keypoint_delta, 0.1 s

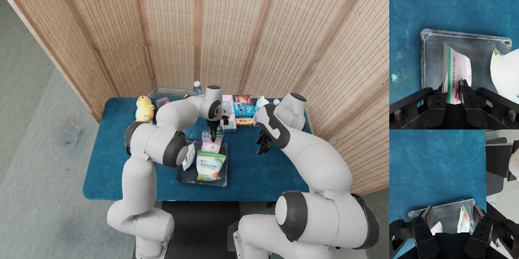R 335 943 452, -24 95 -22, -16 -26 -95, 61. L 120 1071 566, 5 92 -38, -6 -38 -92, 10. Camera 1193, 1 86 51, 100 -1 0

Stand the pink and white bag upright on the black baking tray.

R500500500 L504512488503507514501499497
